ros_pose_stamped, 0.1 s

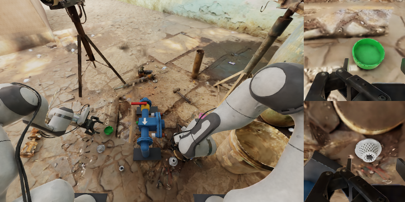R 281 -178 71, -24 25 -94, -71 -70 0, 76. L 492 404 62, 0 -76 -64, -100 -2 2, 87. Camera 60 -12 919, 64 1 -76, 1 -100 -1
right_pose: {position: {x: 0.2814, y: -0.1780, z: 0.0714}, orientation: {x: -0.908, y: 0.380, z: 0.161, w: 0.068}}
right_gripper: {position: 0.0764}
left_pose: {position: {x: 0.4915, y: 0.4040, z: 0.0620}, orientation: {x: 0.649, y: -0.633, z: 0.294, w: 0.302}}
left_gripper: {position: 0.0871}

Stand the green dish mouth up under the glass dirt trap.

right_pose: {position: {x: 0.2815, y: -0.1779, z: 0.0714}, orientation: {x: -0.908, y: 0.380, z: 0.161, w: 0.068}}
right_gripper: {position: 0.0765}
left_pose: {position: {x: 0.4957, y: 0.4131, z: 0.0568}, orientation: {x: 0.640, y: -0.640, z: 0.300, w: 0.301}}
left_gripper: {position: 0.0876}
